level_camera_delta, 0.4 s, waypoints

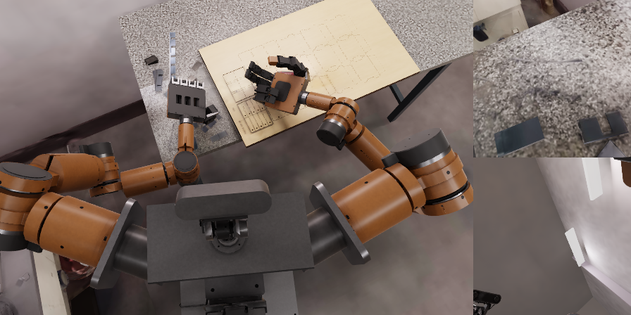R 69 1052 665, -53 -83 16, 85 -51 14, 57, tips -96 -73 150, -108 -131 153, -84 -149 151, -37 -90 44, -19 -109 35. L -180 1243 604, -13 99 0, -59 -8 80, 16, tips -96 81 142, -91 106 140, -56 108 137, -37 91 42, -19 109 34. Camera 1264, -1 95 31, 100 1 0

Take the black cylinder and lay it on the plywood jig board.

R500502499500500499499t500499499i499499500r499499498l500500499 L500488500501500500499t501499501i500500500r500500500l500500500
